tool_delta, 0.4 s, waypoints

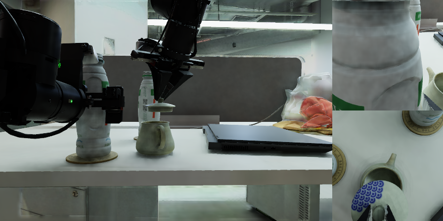R -11 -19 444, -30 86 42, 80 -1 60, 13. L -145 9 417, 11 10 99, 99 0 -11, 87. Camera 108, 0 3 100, 100 0 0

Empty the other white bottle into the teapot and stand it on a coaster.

R511500520500499500487 L507501455500500500501
